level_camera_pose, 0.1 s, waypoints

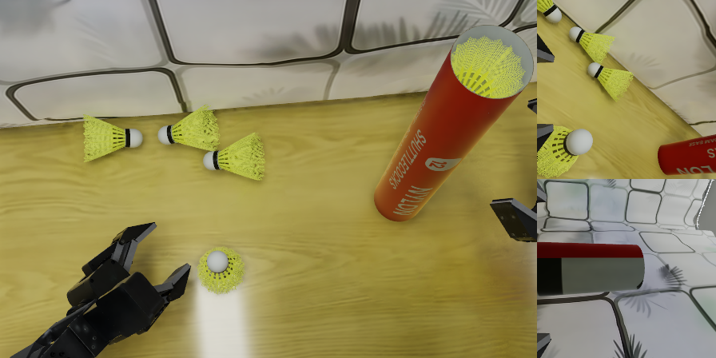R 229 567 221, -82 -43 38, 42 0 91, 106. L -128 764 155, 45 56 69, 62 36 -70, 58. Camera 844, 0 95 31, 100 0 0
R557642305418457538542500591106 L468691289545556569562536430058

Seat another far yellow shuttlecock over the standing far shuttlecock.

L467690291543559568559539429058
